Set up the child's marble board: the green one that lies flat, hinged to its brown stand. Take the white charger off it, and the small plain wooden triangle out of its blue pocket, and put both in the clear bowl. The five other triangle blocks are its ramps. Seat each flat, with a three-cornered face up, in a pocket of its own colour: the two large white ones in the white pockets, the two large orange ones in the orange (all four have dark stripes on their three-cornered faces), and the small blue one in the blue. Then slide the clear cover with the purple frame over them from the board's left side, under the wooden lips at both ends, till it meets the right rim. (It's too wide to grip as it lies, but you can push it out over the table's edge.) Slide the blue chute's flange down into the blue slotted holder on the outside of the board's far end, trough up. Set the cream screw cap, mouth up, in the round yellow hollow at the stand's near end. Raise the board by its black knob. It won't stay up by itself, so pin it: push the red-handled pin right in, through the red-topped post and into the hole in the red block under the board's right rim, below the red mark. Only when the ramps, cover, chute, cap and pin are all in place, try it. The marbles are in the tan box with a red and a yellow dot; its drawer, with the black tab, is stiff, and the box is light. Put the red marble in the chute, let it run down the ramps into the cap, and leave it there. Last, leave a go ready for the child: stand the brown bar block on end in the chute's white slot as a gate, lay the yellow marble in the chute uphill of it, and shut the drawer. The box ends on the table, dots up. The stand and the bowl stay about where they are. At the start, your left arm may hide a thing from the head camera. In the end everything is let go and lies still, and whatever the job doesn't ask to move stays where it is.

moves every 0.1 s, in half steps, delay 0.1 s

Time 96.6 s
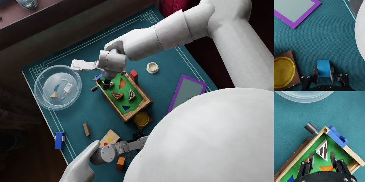C574 R462708319476597504514499599039e549608330 L511731256568570522530500405026e420645190

L498500499499500502492
L500500500499500502492
L500480500
L498460499
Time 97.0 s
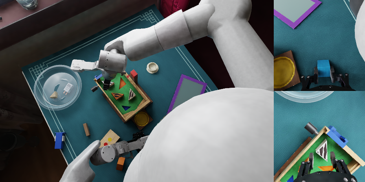C574 R462708319476597504514499599039e549608330 L511731256567571521530500405027e420645190

L498444504
L496438507
L499460506
L497486505
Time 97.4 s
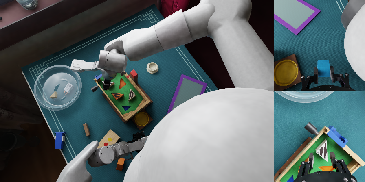C574 R462708319476597504514499599039e549608330 L511721256567571521530499405027e418641188

L498498504
L498498504
L498496504
L498496504
L498496504
L498496504
L498498504
L498498504
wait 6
R499494497512490503490
R499488493522480509490
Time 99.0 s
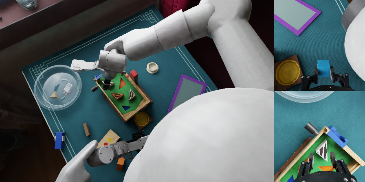C574 R462708319476597506512497599037e549608330 L510720256567571521530500405027e418640188

R502488487526476511493
R503488488526478511500
R503488486526478511500
R502488487527478509500
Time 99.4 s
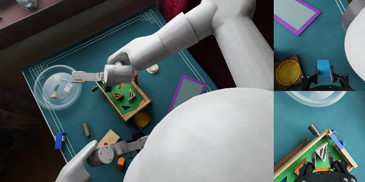C574 R462705317466592520497478598029e550606330 L510720256567571521530500405027e418640188

R504490487525476508500
R503488486524476510500e506506501
R502488487526478511500e506508501
R505494485524478510500
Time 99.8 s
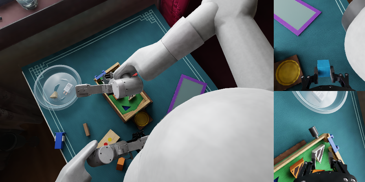C574 R461701315454583531484458589029e550605330 L510720256567571521530500405027e418640188

R504494482525476508500
R503492484525478508500
R502490483524478510500
R502490483524476510500
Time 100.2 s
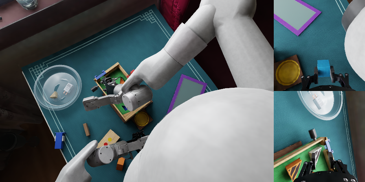C574 R461699312443573538474440576029e549605330 L510720256567571521530500405027e418640188

R503490486527476509500
R502490487527478509500e504518500
R503492486522480506500e510522503 L476490486
R509500487515486505500 L451482472
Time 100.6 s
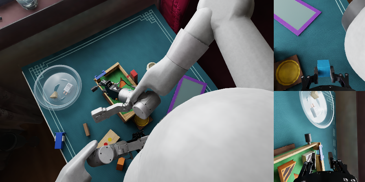C574 R461695309431560540467424557029e548606330 L510719256567571521530500405027e417639187

R504498491517486506500 L439480466
R504502493510492503500 L463488480
R504500491510490503500e513518502 L461486490499494502490
R503496490515486505500e518522504 L444478491497488501490
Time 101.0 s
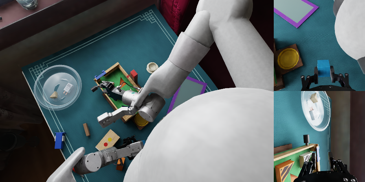C574 R461694308425553540466418545029e548608330 L500716251567571522531500405027e414629181

R506502492513488504500 L436480491496484505490
R505498489520482505500 L438478503495476506490
R503492486525478508500 L439476515494468508490
R503490486527478509500e517522502 L443480521493466510490
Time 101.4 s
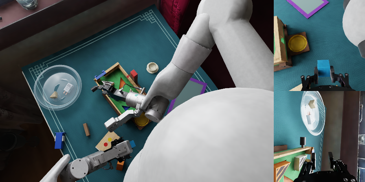C574 R461693306418543537466411529029e550610330 L488711251561573529545497411027e413618176

R502490487527478509500e526528506 L450482525494468508490
R509506500512492503500 L455482529494468508490
R505508503 L456482532494466508490
R502504501 L459482533495466506490
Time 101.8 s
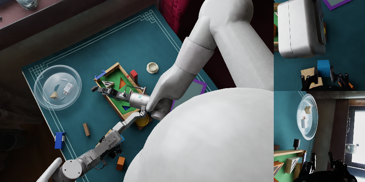C574 R461691303411534532468406512029e552613330 L477707256548579539567496426027e413611173

Re525518503 L460482536494466508490
Re529522505 L458482540493466505490
R506506505 L458480544494468504490
R504504502 L457480552496470503490
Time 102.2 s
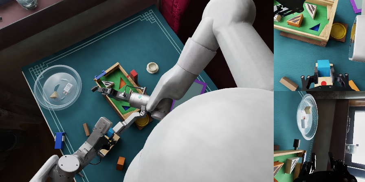C574 R461691304411534532468406512029e555615331 L468704264533583545584495446027e413611173

L460478558498470499490
L468486542498480499490
Re521516502 L475488546502488492490
Re523518502 L472490557503488486490
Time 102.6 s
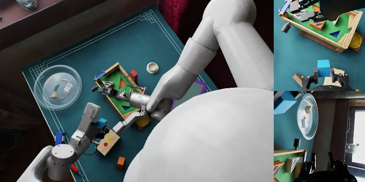C574 R461691303411534532468406512029e555616331 L461700274527584548592492462027e412614176

R504504502 L467488568505488485490
L472488571506492483490
L476490571508494479490
L479490565508496479490
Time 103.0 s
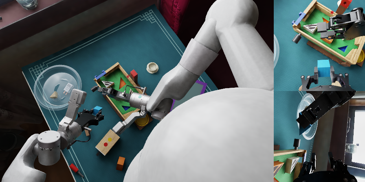C574 R461691304412534532468406512029e558618331 L456698287534578553593481468027e412620180

Re518512500 L484496541503498488490e504532515
Re520514501 L490496535503498490490e505530513
R505504503 L496500531502498487490
L492502530503496490490
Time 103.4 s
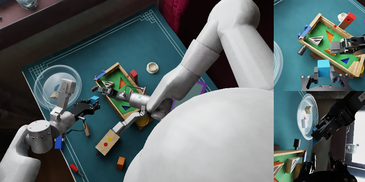C574 R461691303412534532468406512029e560619331 L453696296541572556591472469027e412625185

L493498528504498493490
L496498522503500495490
L495498520503498495490
Re513510500 L497500516
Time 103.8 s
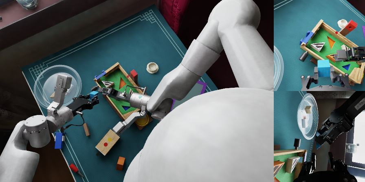C574 R461691304412534532468406512029e560620331 L452696301544568558590468469027e412629188

Re515512501 L497500514500500496490
L497500514501500494490
L495500515
L498500508
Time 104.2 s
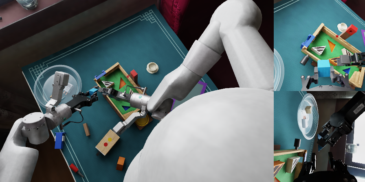C574 R462691304412534532468406512029e562621331 L451696304546566558589465470027e412630190

hold
hold
hold
R484502501
R470504501
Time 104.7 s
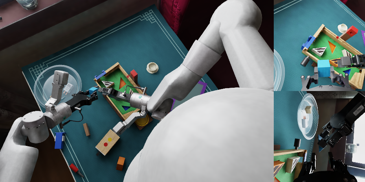C574 R461691304412534532468406512029e562621331 L451696305547566559588465470027e412631190

R474502498500498500500
R481506502
R481506506
R483504507
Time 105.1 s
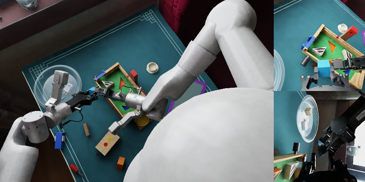C574 R457692304412535531468406512029e559622330 L451696305547566559588465470027e412631190

R489502504e503508499
R489502504e505510498
R490506506
R488506507
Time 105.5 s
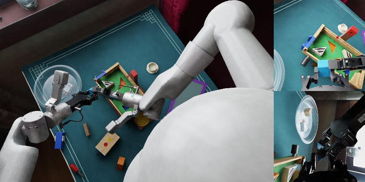C574 R454693305411534531468406512029e558623330 L451696305547566559588465470027e412631190

R488504503
R491502500500500500482
R496502500500500500482
R498502499500500500488
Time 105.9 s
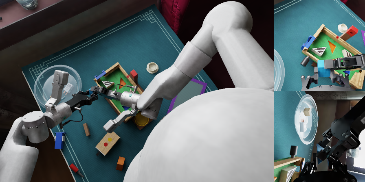C574 R452694306412534532468406512021e557623329 L451696305547566559588465470027e412631190

R498500499500500500492
R500500500500500500492
R500500500500500500492
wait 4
L500500500501500498514
L500500500501500498513
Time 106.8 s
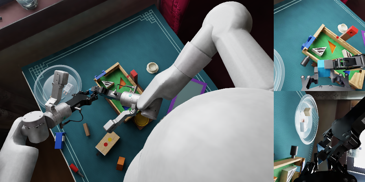C574 R452694306412534532468406512019e557623329 L451695305547566559588464469029e412631190

L498502499500500500509
hold
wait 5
L489484486
L480470472
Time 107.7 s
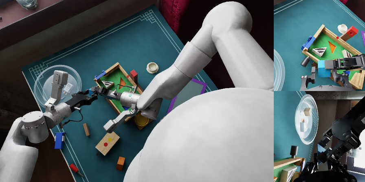C574 R452694305412534532468406512019e557623329 L451695305547566559588464469038e412630189

L484476465502498501500
L495490460504498502500
R506498496506488492490 L504500455503498504500
R515494492511476481490 L505502453503498504500
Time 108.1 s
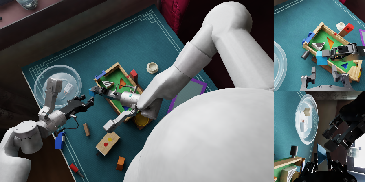C574 R453694305412536530466407511019e557622330 L448692297546565561589466470038e412623183

R516484494514470480490 L513512451505498504500
R513482495516470481490e505426512 L519522447505498504500
R514488498516472481490e510438507 L525526445503500504500
R518494500514474480490 L522526446503498504500
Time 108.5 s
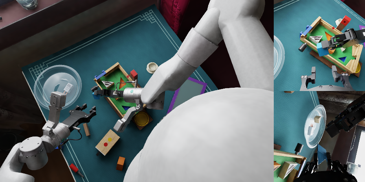C574 R457694302413547515451413494019e556607332 L451694288542564564591470470038e413615176

R518496500516472481490 L523524444505498504500
R515494496516472481490e505448498 L524524443505498504500
R515498496514472480490e512460499 L523526444504498502500
R517498497513474482490 L523526444504498502500
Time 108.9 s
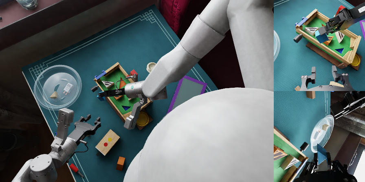C574 R462695299421561501441424473019e556594331 L455699276539562568592476470038e414608171

R518502500516474481490 L522524446503498504500
R516502494515472478490e504470495 L525524445503498504500
R515502496515472478490e512480499 L524524447505498504500
R513500500513474482490 L523524444503496504500
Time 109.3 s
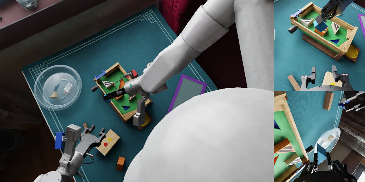C574 R466697298431573493437437455019e555587330 L458703267535561571593480470038e414605170

R512502497513472482490 L522524446504496502500
R515504496516472481490e497488496 L524524447504498502500
R515506496516472481490e504500502 L520526445503498504500
R514506494511474481490 L522526446505496504500
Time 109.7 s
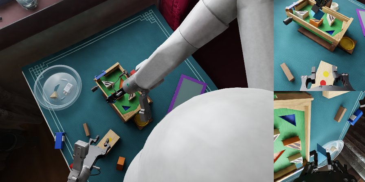C574 R470698297445583488440452436019e554583329 L462708257532559574595484471038e415605169

R516508494512474479490 L522526446505496503500
R513506495514472480490e487502496 L522526446504498502500
R514508494514472480490e491512500 L519526447503498504500
R514510489511474481490 L521526448503496504500
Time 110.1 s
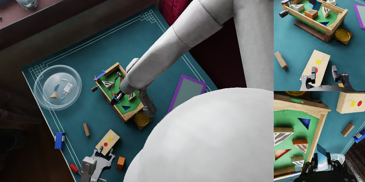C574 R475700295462592487449468421019e551582327 L466713246529556577595489472038e415608169

R514512489511472481490 L521526448505496504500
R514510494514472480490e474514494 L522524446505498503500
R516514494514472480490e479526498 L522526446504498502500
R514518485510472480490 L519526447503496504500
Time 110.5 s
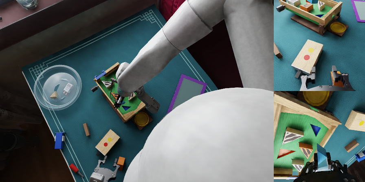C574 R479703294480597490462483409019e545583326 L470717236526554580596493474038e417614168

R515520487511474481490 L519524452505496504500
R512518490512478486490e477534498 L518520458
R510516494508482488490e492544507 L514516467502498501500
R506522487502490492490 L510512476
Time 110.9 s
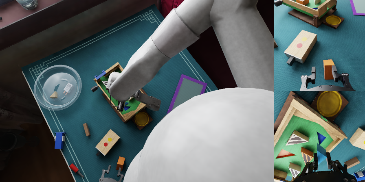C574 R483706293494600496478495403019e539587324 L474721227523552582597497475038e419620166

R503524495503492495490 L508510479502498501500
R504522495503494495490e499540506 L506508483e513510486
R504518497502496496490e508544511 L507508486501500503500e512508488
R502518492499498497490 L503506488
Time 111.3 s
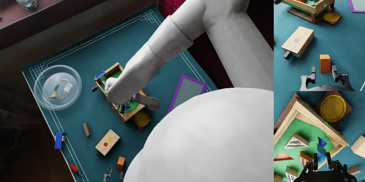C574 R484710292498600499483498401019e538594325 L475723222522551583597498476038e421622165

R502516496499496497490 L503506490
R502514496501496498490 L505506489502498501500
R503512499502498496490e506530505 L504504491
R501508498e508528506 L503502495
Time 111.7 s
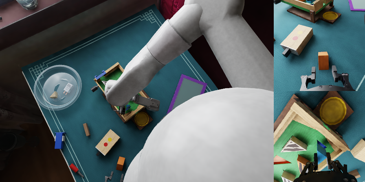C574 R484713292500600499486499401019e538598325 L476724220521550584597499476038e422624164

R500504496
hold
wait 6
R499502497501498503490
R499502493502496505490
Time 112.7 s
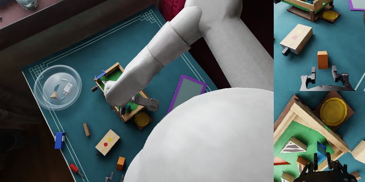C574 R484714292501600499486499401019e539601326 L476724220521550584597499477038e423624163

R502506492
R502510496e509524504
R503512499e511530505
R502512496
